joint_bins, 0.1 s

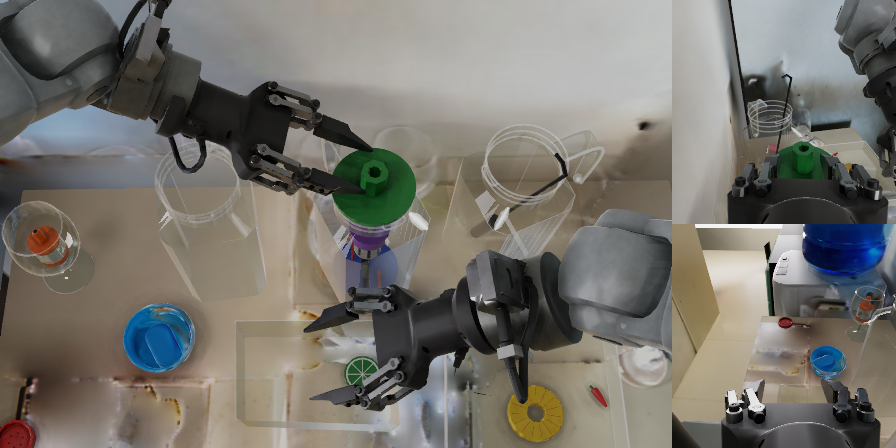R joints -94 -57 35 126 87 24 -31, 302 -20 201, -6 79 -62, 100 8 0, 67. L joints 123 62 -71 -84 -95 -15 53, 472 -64 278, -17 -89 -42, -98 19 -1, 46. Camera 115 -36 962, 40 -1 -92, -2 -100 0

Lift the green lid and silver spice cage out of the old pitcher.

128 128 128 128 128 128 128 188 129 130 128 128 128 128 126 121
